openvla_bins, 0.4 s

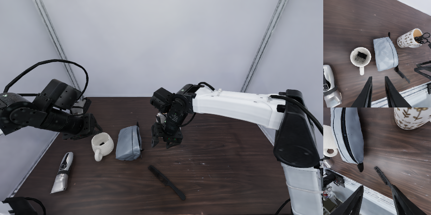R -4 147 546, -35 76 55, 92 17 35, 56. L -242 87 511, 28 34 90, 94 -27 -19, 23. Camera 578, 0 -78 -63

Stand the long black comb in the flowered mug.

122 152 122 162 105 86 154 128 128 128 128 128 128 65
